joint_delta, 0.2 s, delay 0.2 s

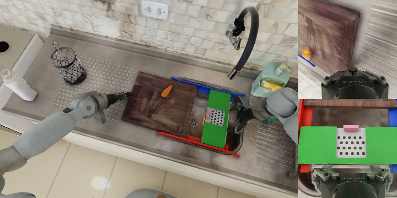R joints 28 51 -83 73 37 -21 -62, 557 -184 122, 1 31 -95, 100 -1 0, 102. L joints 28 -10 30 -101 58 -20 15, 567 313 131, 65 -37 -67, -6 85 -53, 0. Camera 173 102 1025, 40 11 -91, 27 -96 0

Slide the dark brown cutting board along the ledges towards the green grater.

R500500500500500500500501 L525467469468505515554500
